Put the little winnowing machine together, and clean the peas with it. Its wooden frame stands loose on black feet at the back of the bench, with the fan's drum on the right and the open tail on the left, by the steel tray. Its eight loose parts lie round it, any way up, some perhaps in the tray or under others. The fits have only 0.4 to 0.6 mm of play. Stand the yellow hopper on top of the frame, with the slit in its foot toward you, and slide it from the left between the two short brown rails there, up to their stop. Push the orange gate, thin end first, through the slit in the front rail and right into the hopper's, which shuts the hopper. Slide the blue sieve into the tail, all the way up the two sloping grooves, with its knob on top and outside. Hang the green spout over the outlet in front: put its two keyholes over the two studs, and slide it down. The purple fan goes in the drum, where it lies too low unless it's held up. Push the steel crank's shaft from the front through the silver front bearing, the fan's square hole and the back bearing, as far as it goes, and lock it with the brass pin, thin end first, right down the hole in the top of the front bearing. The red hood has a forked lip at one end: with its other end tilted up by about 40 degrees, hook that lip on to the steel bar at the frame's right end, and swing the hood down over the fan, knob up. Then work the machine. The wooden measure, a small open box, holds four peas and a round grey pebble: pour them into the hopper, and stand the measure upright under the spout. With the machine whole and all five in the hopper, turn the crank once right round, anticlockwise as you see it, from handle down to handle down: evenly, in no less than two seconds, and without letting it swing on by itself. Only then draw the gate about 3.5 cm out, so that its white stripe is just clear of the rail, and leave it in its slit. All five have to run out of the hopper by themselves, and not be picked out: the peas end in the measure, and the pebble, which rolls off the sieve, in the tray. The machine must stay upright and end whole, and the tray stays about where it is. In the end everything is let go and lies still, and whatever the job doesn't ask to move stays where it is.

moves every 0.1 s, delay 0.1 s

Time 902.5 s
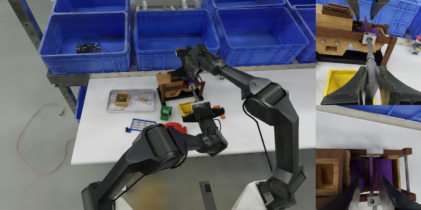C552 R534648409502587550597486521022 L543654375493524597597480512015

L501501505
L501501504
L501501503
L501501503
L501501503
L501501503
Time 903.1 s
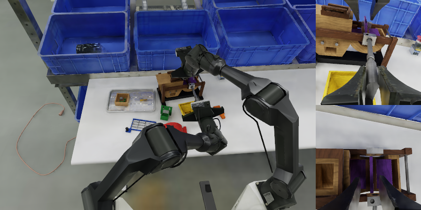C552 R534648409502587550597486521022 L543655376493524597597480512015

L501501501
hold
hold
hold
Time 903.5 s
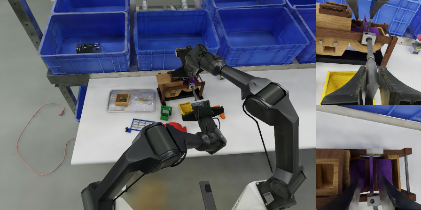C552 R534648409502587550597486521022 L543655376494525597597480511015

hold
L500500501500499497506
L500501502498498494500
L502502501498498491500
L502504501497498490500
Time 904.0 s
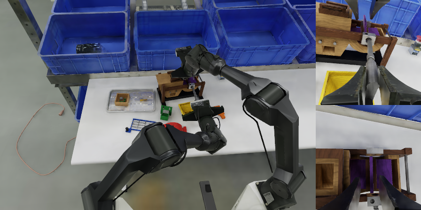C552 R534648409502587550597486521022 L543655377494525597597477512015

L503505500496499489500
L503506500496499489500
L504507499495500489500
L504508499495500489500
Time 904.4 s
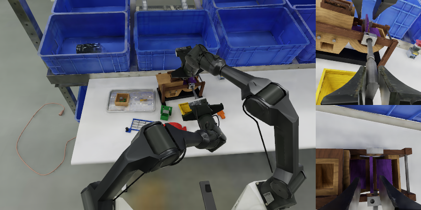C552 R534648409502587550597486521022 L543655378494527596594468514015

L505510498494500491500
L506511498494501493500
L507512497493502495500
L507513497491503496500
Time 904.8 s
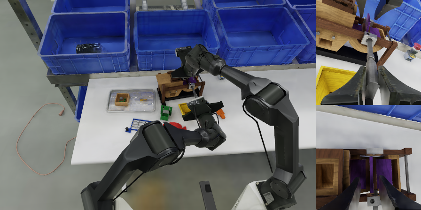C552 R534648409502587550597486521022 L544655378495529596591461516015

L507512497492503497500
L506512496494502498500
L506509496496502499500
L506508496496502499500
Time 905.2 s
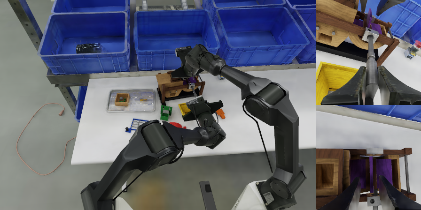C552 R534648409502587550597486521022 L544656379496532595590459518015

L506508496496502499500
L505508497497502499500
L505507497497502500500
L504506497
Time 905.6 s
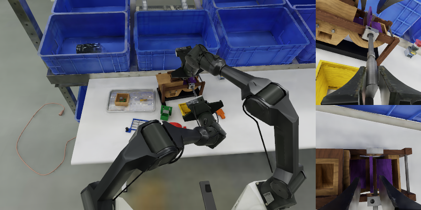C552 R534648409502587550597486521022 L544656378496534594589459518015

L503504497
L502503498
L502502498
hold
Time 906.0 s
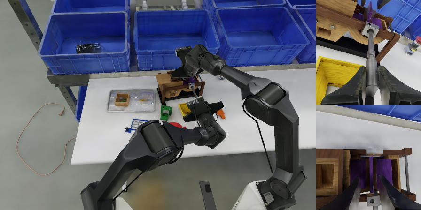C552 R534648409502587550597486521022 L545657378497536593589459518015

hold
hold
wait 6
R502503503500500499493
R503506506501499498493
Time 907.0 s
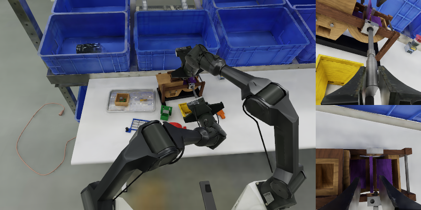C552 R534648409502587550597486521021 L545658378498536593590459518015

R503509508
R502511509
R501511508
R501511507
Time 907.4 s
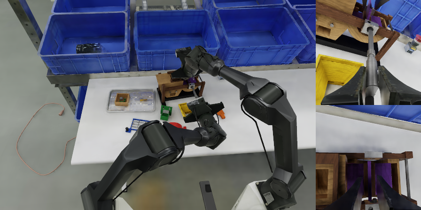C552 R535651411503586551596484521016 L545658377498536593590459518015

R501508505
R500505504
R500502503
hold
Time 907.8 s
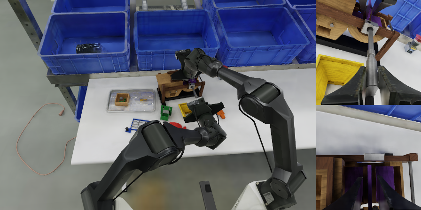C552 R535654413503586550596484521016 L545658377498536593590459518015

hold
R500498501
R500498500
R500498500
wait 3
R500499500500500500484 L499499501500500500490
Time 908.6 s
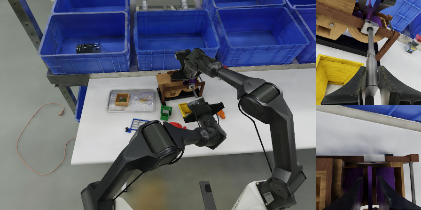C552 R535655413503586550596484522016 L545658377498536593590459518015

R500498500500500500484
R500499500500500500494
hold
hold
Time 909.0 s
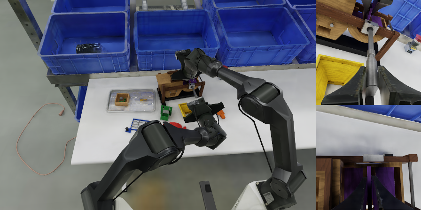C552 R535654413503586550596484521004 L545658377498536593590459518015

hold
R500498500 L500499500500499502490
R501497500 L500499499500498504490
R502495500 L500498499501498505490
R503494500501500499496 L500498499501497505490
R504494500 L500498499501497503490
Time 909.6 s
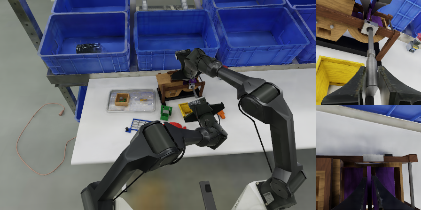C552 R535654413503586550596483522004 L545658377496536593591464518015

R504494500 L499498500501497502490
R504494500 L499498500
R504495500 L499498500
R504495500 L499497500
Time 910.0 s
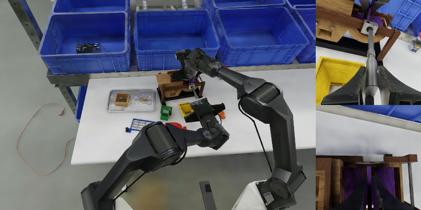C552 R535654413503586550596483522004 L546658377494535593592466519015

R504494500 L499497500
R504495500 L498497500
R503498500 L498498500
R502500500 L498499501
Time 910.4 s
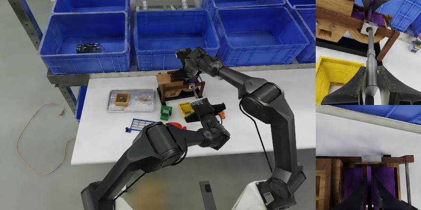C552 R535653413503586551596483522004 L546658377493535593592466519015

R502501500 L498499501
R502501500 L498499501
hold
hold
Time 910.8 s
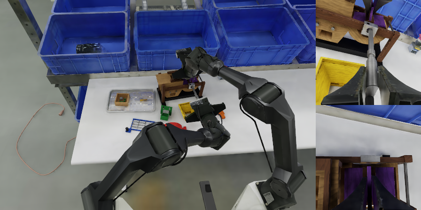C552 R536652413503586551596483522004 L546658377493535593592466520015

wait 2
R500502500 L499500501498501501490
R500503500499501500496 L498500502496501502490
R500503500 L499500502496501502490
R500502500 L501499502497501501490
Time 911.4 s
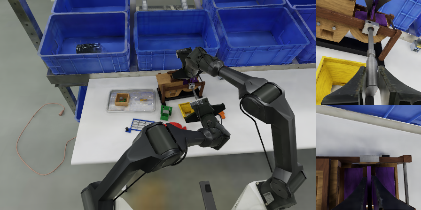C552 R536652413504586551596483521004 L545658377492536593593469520015

R499502499 L501497503
R498502499 L502498502
R498502499 L502498502
R498502499 L502498502
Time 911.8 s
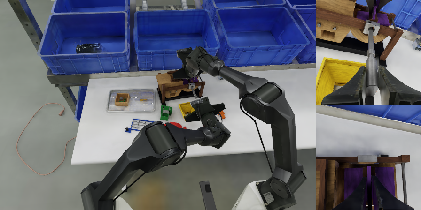C552 R537652413504586551596483521004 L545658377491538592593471521015

R498502499 L502498501
R498502499 L502498501
R498502499 L502499500
R498502499
